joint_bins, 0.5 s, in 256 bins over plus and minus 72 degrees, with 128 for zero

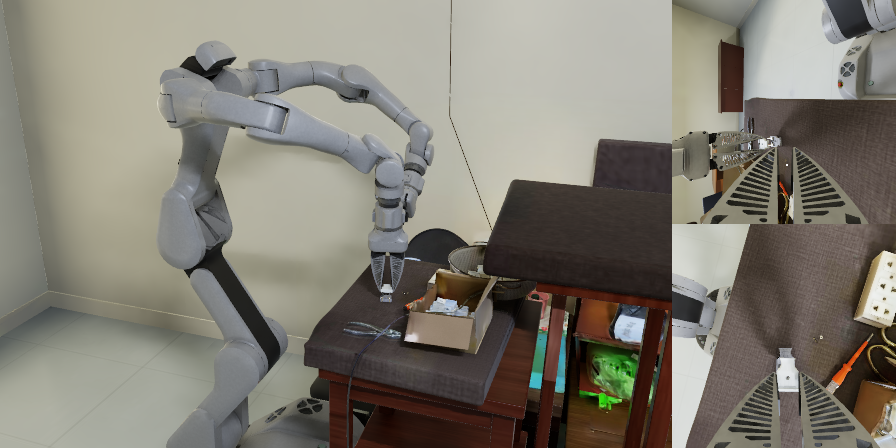R joints 25 -28 -117 -84 32 -32 56, 534 -81 51, -3 11 -99, 97 24 0, 27. L joints -25 44 136 -63 49 -56 42, 490 112 102, -3 -81 -59, -3 59 -81, 17. Camera 967 -1668 823, -32 88 -34, 94 34 0

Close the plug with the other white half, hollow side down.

125 131 128 130 128 127 126 50 128 128 128 128 128 128 128 37
